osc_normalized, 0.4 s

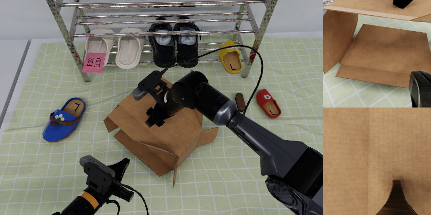R 384 48 162, 27 29 -92, 72 -69 0, 50. L 242 143 131, 78 -52 -36, -55 -83 1, 0. Camera 6 50 777, 54 -2 -84, -3 -100 0

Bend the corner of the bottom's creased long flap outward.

[0.001, 0.003, 0.007, 0.002, -0.003, 0.000, 0.00, -0.060, -0.216, 0.106, -0.035, -0.026, -0.168, 0.99]
